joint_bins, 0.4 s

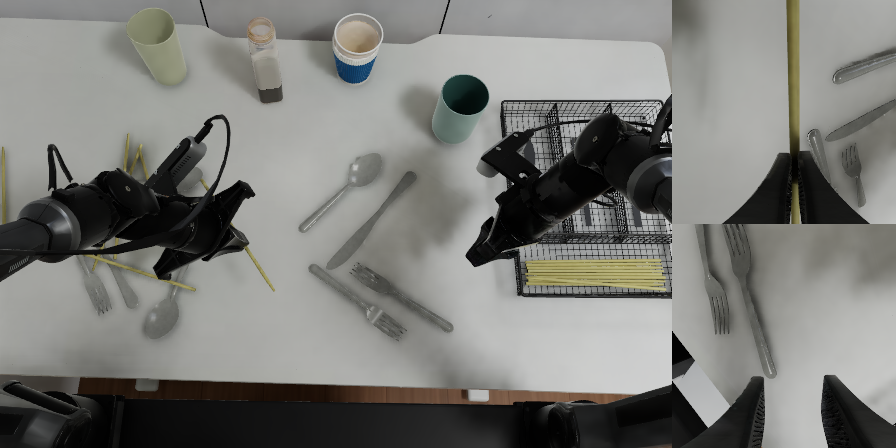R joints 0 97 -50 26 63 -57, 228 -208 111, -23 41 -88, 60 -65 -46, 28. L joints -20 91 -35 -54 30 -11, 238 121 97, 13 -47 -87, 55 -70 45, 3. Camera -1 -1 845, 33 -1 -94, 1 -100 2

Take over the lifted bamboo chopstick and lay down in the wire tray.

145 126 134 155 116 159 73 124 143 113 106 136 175 0
